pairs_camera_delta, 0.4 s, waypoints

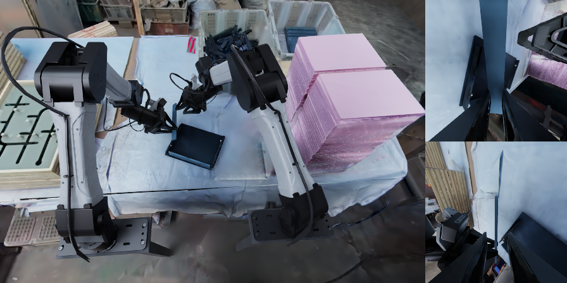R -123 -129 829, -73 37 57, 68 32 66, 36. L -157 -50 808, 68 32 66, 73 -39 -56, 21. Camera 768, 4 -51 -86

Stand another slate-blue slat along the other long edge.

R: position x=-24 y=+14 z=+17 rotation rx=-0.9 ry=+0.5 rz=+0.1 grip=-1 | L: position x=+0 y=+0 z=+0 grip=-21
